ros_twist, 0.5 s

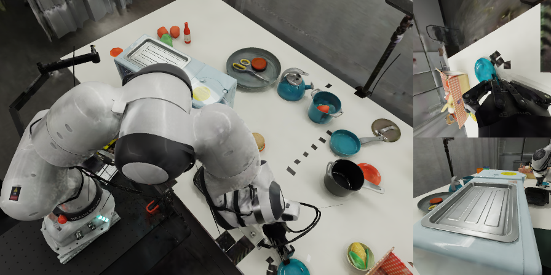R 346 -521 16, -18 -69 -70, 19 68 -71, 8. Camera 78 -449 971, 35 38 -86, 74 -68 0

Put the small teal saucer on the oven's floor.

twist: {linear: {x: 0.002, y: 0.008, z: 0.057}, angular: {x: -0.54, y: 0.15, z: 0.00}}
gripper: {position: 0.000}
